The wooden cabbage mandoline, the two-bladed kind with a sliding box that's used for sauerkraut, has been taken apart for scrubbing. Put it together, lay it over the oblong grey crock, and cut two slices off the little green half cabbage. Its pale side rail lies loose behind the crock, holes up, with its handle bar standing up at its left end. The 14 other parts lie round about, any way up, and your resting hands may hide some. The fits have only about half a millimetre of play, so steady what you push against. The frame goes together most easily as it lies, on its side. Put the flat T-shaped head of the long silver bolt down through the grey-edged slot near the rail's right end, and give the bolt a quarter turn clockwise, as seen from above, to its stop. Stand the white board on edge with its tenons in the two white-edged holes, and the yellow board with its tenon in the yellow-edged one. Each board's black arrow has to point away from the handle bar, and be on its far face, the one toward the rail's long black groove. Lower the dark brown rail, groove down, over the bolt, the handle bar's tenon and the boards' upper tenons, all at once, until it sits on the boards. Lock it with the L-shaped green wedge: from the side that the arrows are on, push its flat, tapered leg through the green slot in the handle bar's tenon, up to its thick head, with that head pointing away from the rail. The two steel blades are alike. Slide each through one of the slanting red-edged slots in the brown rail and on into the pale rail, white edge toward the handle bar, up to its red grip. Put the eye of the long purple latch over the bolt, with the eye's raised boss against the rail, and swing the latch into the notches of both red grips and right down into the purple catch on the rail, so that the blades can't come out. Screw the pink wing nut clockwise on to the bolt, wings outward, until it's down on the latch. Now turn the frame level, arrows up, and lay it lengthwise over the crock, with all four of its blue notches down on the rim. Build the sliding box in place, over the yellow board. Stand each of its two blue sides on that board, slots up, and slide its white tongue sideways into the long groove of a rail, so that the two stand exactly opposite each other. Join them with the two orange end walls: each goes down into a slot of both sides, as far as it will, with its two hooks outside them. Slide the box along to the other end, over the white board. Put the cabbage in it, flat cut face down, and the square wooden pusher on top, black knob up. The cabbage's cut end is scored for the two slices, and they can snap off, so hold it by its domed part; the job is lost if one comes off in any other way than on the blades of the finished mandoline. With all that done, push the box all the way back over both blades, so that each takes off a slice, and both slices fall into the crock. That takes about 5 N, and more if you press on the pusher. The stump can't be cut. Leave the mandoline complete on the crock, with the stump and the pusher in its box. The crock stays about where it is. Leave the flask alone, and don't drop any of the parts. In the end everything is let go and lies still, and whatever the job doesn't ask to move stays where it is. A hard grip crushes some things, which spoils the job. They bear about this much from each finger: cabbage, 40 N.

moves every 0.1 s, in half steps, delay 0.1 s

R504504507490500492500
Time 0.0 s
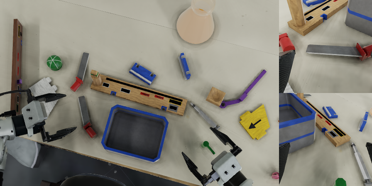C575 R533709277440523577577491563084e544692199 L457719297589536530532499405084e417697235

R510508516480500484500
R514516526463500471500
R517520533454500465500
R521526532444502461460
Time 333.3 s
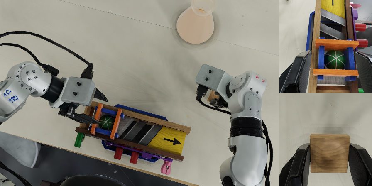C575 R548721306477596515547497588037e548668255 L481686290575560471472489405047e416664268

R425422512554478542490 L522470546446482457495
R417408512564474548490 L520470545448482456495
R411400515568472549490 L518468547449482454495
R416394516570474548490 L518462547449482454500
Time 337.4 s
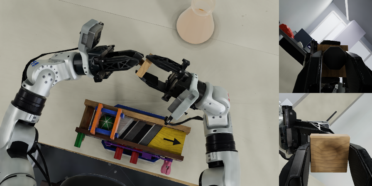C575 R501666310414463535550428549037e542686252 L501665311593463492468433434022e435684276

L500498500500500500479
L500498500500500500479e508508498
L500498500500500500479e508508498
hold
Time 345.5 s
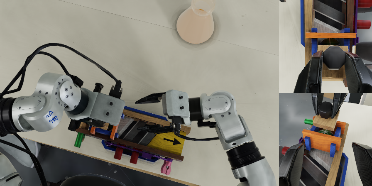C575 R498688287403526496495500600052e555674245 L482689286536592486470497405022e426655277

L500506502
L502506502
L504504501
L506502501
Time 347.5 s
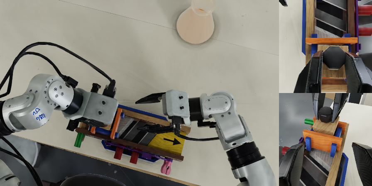C575 R498688287403526496495500600052e555674245 L483690286550585483469499405022e421660274

L498504498
L498504498
L498504498
L498504498
L498504498
L498504498
L498504498
L498504498
L498504498
L496504501501500506490
L494506501503500512490
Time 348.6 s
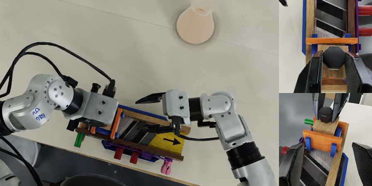C575 R498688287403526496495500600052e555674245 L483690286550585483469499405022e421660274

L495506503503500514490
L493506506503498516490
L493506504503498512490
L492506502502498508490
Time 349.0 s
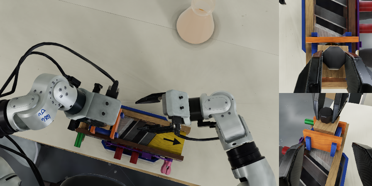C575 R498688287403526496495500600052e555674245 L483691286545588484468499405022e423658275

L494506499
L496506499
L496506501
L497508503
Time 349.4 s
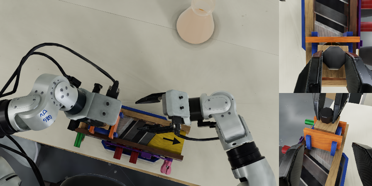C575 R498688287403526496495500600052e555674245 L482691286543589485469499405022e423658276

L497512503
L497514503
L498518500
L498518500
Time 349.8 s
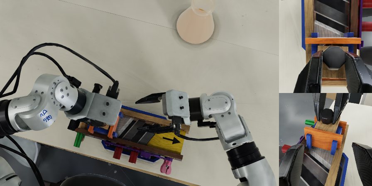C575 R498688287403526496495500600052e555674245 L482692286543589485469499405022e423658275

L496516501
L497514503
L496514501
L495514503501496504490
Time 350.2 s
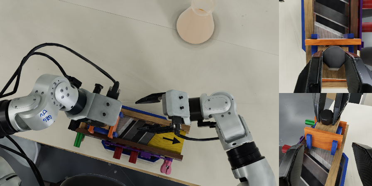C575 R498688287403526496495500600052e555674245 L483692286544588485468500405022e423659275

L495514503501496504490
L495514503499496504490
L495514503499494504490
L495514503499494504490
L494514501499496504490
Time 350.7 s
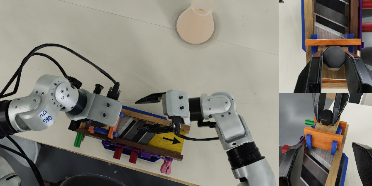C575 R498688287403526496495500600052e555674245 L483692286544588485467500405022e423659275

L495514503499496504490
L495514503499496504490
L495514503499496504490
L494514501499496504490
L494512501499496504490
L494510501498496502490
L492508500497494503490
L494506499497494503490
L491506498497496503490
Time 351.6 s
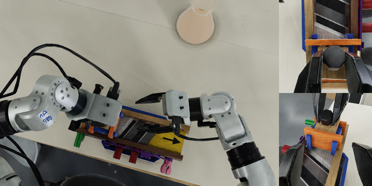C575 R498688287403526496495500600052e555674245 L483692286544588485468500405022e423659275

L491506498
L493504497
L493502497496498501490
L493502497
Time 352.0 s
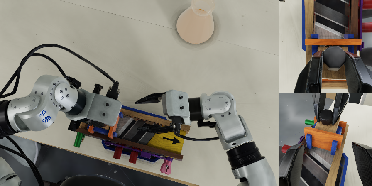C575 R498688287403526496495500600052e555674245 L483692286545588485469500405022e423659275

L494502499
L494502501
L497504503
L496504501
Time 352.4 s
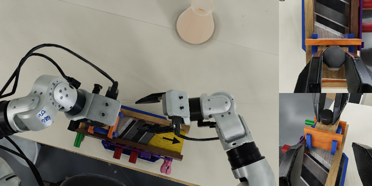C575 R498688287403526496495500600052e555674245 L482692286545588485468500405022e422659275

L496506501
L496508501
L496508499
L496512499
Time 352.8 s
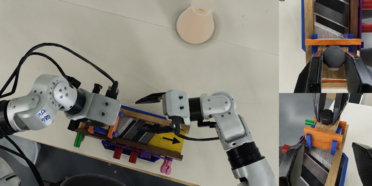C575 R498688287403526496495500600052e555674245 L482692286545588484468500405022e422659275

L496516499
L496520499
L494522501
L494520501499496504490
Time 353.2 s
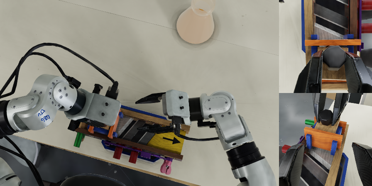C575 R498688287403526496495500600052e555674245 L483692286546587484467500405022e422659275

L492520502499494504490
L490520502499492506490
L490520502497492507490
L491520504497492507490
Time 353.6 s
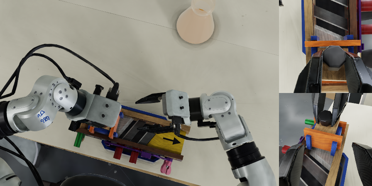C575 R498688287403526496495500600052e555674245 L483692286547587485466502406022e422660275

L489520504495492507490
L488520503495492507490
L488520503495494507490
L490520502497494507490
L490520502497494507490
L488520503495494507490
L488520503495492507490
L488520503495494507490
L488518503495494507490
L488516503495494507490
L488514503495494507490
L486512503495494507490
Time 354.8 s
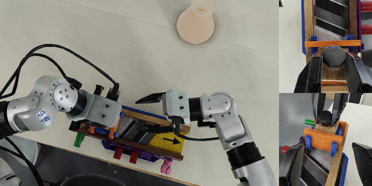C575 R498688287403526496495500600052e555674245 L483692286547587485466502406022e422660275

L487512505495494507490
L487510505497494507490
L487508505497494507490
L487506507497494507490
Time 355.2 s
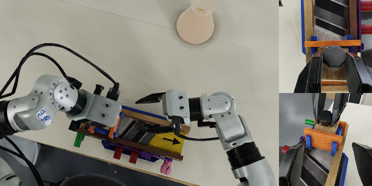C575 R498688287403526496495500600052e555674245 L483692286547587484466501406022e422660275

L487504507497494505490
L487502507497494505490
L489502506497494505490
L487502507499494504490
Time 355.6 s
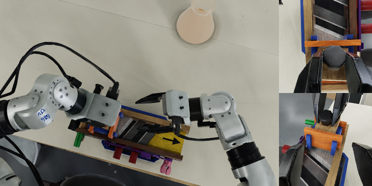C575 R498688287403526496495500600052e555674245 L483692286546587483466500406022e422659275

L489500506499494504490
L489500506499494504490
L491500504499494504490
L490502502
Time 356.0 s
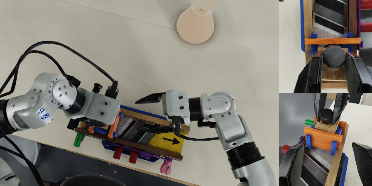C575 R498688287403526496495500600052e555674245 L482692286546587483467499406022e422659275

L490504500
L492504500
L491504498
L491504498
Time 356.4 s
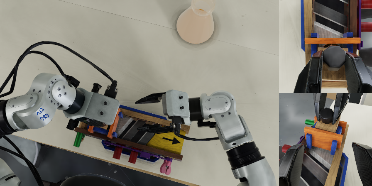C575 R498688287403526496495500600052e555674245 L482692286546587483468499405022e422659275

L492506500
L492506502
L493508504
L493510504
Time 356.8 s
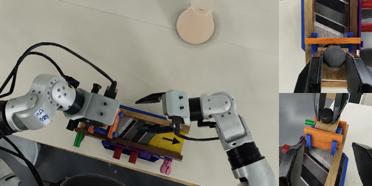C575 R498688287403526496495500600052e555674245 L482692286546587484468500405022e422659275

L492514502
L492516502
L492520502
L492522502
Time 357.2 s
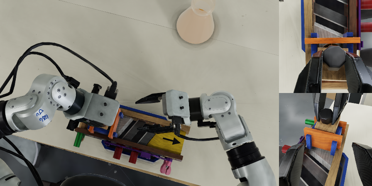C575 R498688287403526496495500600052e555674245 L482692286546587484467500406022e422659274

L492522502
L491520504499496504490
L491520504499494506490
L491518504499494506490
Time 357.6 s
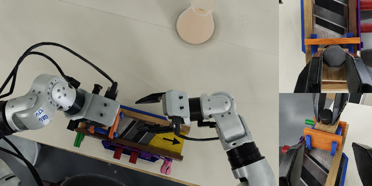C575 R498688287403526496495500600052e555674245 L483692286547587484466501406022e421660274

L489520504497492507490
L489520504497492507490
L489520504497492507490
L489518504497492507490
L489520504497492507490
L489520504497492507490
L489520504497492507490
L489520504497492507490
L489520504497492507490
L491514504496492501490
L493510504494492493490
L497504503495492487490
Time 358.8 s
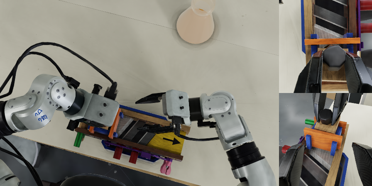C575 R498688287403526496495500600052e555674245 L482692286549586484466501406021e421660274

L500500500495494485490
L502496498495496485490
L503494495495496485490
L503492495494498481490
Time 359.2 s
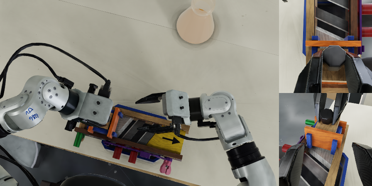C575 R498688287403526496495500600052e555674245 L482692286556581483470501405022e418662271

L505488495495500478490
L505492497495500478490
L505494497494500483490
L503496497495500487490
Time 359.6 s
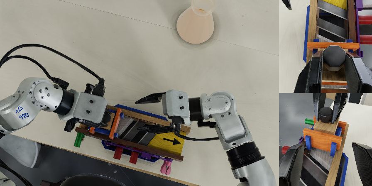C575 R498688287403526496495500600052e555674245 L483691286566573482471503404022e415664268

L502500498496500493490
L500500498496500489490
L498502498494500483490
L496500499493500479490
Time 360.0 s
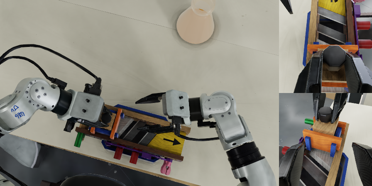C575 R498688287403526496495500600052e555674245 L484690285572567480471503404022e414665267

L496500499493500479490
L494504499493500485490
L494506499496500491490
L494508499
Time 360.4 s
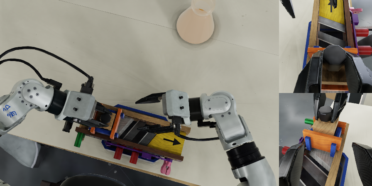C575 R498688287403526496495500600052e555674245 L484690285580556478471504404022e412667264

L494508499
L494508499
L494508499
L494508499497498505490
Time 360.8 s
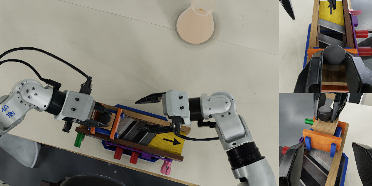C575 R498688287403526496495500600052e555674245 L484690285581554477470504405022e412668263

L494508499497498505490
L494508499497498505490
L494508499497498505490
L494508499497498505490
L494508499497498505490
L494508499497498505490
L494508499
L494508499
L498506500495500505490
L500502500495500505490
L502502500495498505490
L504500499
L503500497
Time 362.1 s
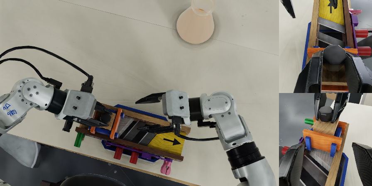C575 R498688287403526496495500600052e555674245 L484690285580555477471502404022e412668264

L504500499
L502500500496500493490
L502500498495502485490
L500498498493502479490
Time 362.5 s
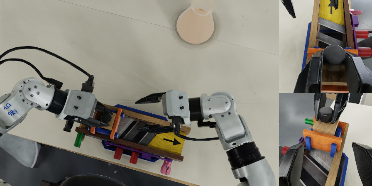C575 R498688287403526496495500600052e555674245 L484691285581554476471500404022e412668264

L498490502497502476490
L498488502500502482490
L498490502501502485490
L500490502502502491490
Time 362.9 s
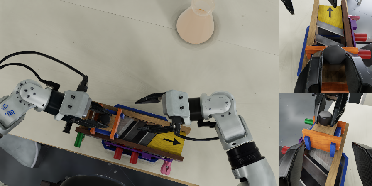C575 R498688287403526496495500600052e555674245 L484692285586544474471499404022e412672262

L500490502503500495490
L500490502
L500490502
L500490502
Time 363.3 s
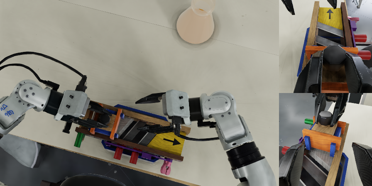C575 R498688287403526496495500600052e555674245 L484692285587542474471499404022e411672262

L500492502
L500492502
L500496502
hold
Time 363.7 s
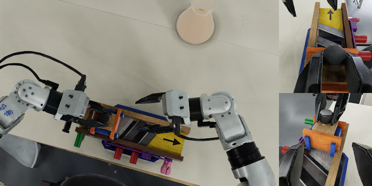C575 R498688287403526496495500600052e555674245 L484691285587542474472500404022e411672262

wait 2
L500500502
L500502500
L500506500
L500508500
L500510500
L500514500
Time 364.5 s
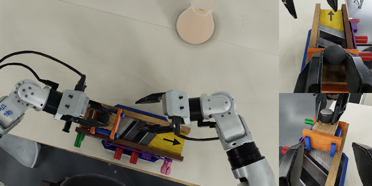C575 R498688287403526496495500600052e555674245 L484691286587542475471501404022e411672261

L502518498
L501520496
L501516496
L501512496
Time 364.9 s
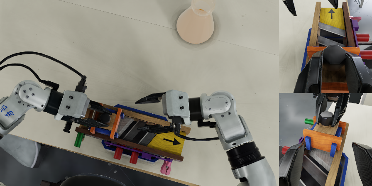C575 R498688287403526496495500600052e555674245 L484692286587542475472502404022e411673261

L501510496
L501510496
L501508496
L501506496
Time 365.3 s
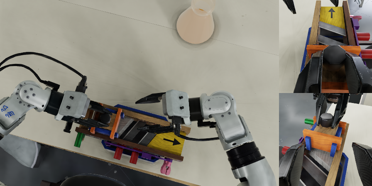C575 R498688287403526496495500600052e555674245 L484693286587542475472502404022e412673261

L500504498
L500504498
hold
hold
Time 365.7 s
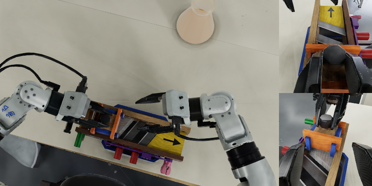C575 R498688287403526496495500600052e555674245 L484693285587542474471501404022e412673261

hold
L500500500500502500514
L500500500502502500511
L492494502502502500508
L484490503
L471482508
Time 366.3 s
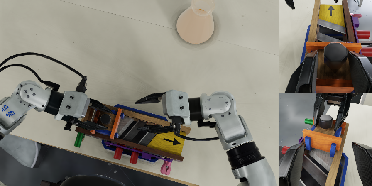C575 R498688287403526496495500600052e555674245 L483694286587543474471500404032e412673261

L463476510
L460470513
L458470513
L460486525502500500500
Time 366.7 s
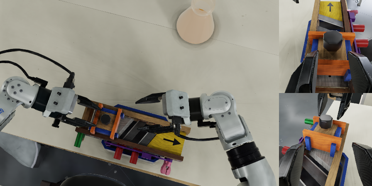C575 R498688287403526496495500600052e555674245 L477691287586543474471500404032e410671260

L461506535503500503500
L464520541503500505494
L467526538502500508494
L472524533502500508500
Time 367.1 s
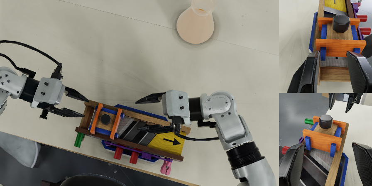C575 R498688287403526496495500600052e555674245 L470693293586545474471500404028e411671261

L479520525501502506500
L482514520
L487510515503502503500
L488508513
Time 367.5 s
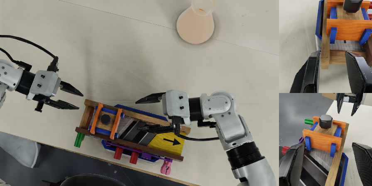C575 R498688287403526496495500600052e555674245 L467696297584548474471499404026e413673263

L492508510
L494506511502500502500
L494506511e504490511
L494504511503502503500e504488509
